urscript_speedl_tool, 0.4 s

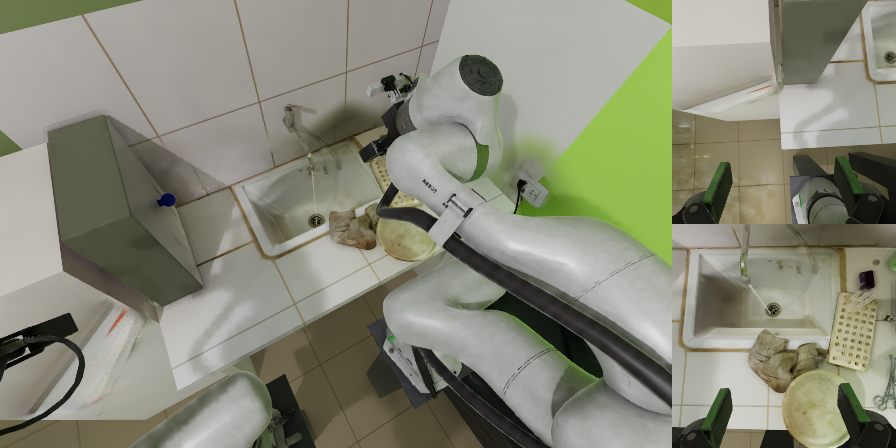R 105 580 546, -28 87 40, 85 3 53, 91. L -418 474 94, -24 87 44, 88 0 48, 91. Camera 961, 0 86 51, 100 0 0

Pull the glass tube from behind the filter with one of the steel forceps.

speedl(in_tool([0.036, 0.146, -0.010, 0.28, 0.41, -0.10]), a=5) # right
rq_move(0) # right
speedl(in_tool([0.000, 0.000, 0.000, 0.00, 0.00, 0.00]), a=5) # left
rq_move(0) # left
